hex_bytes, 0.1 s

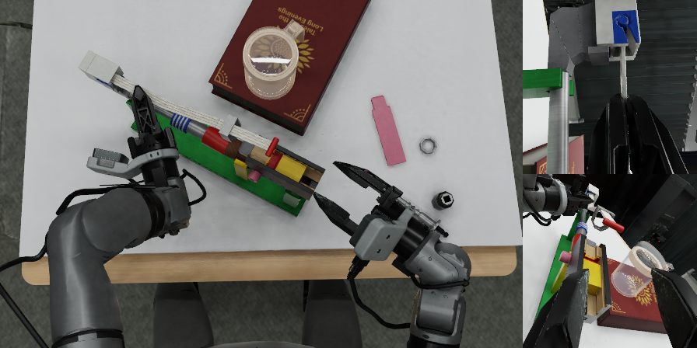R 88 735 124, -78 13 61, 48 -51 72, 45. L -171 797 263, -28 -2 96, 4 -100 -1, 2. Camera 952, 0 98 18, 100 0 0

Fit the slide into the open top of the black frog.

7EC7F57D582E84A7D66F4800800800800800800FFF
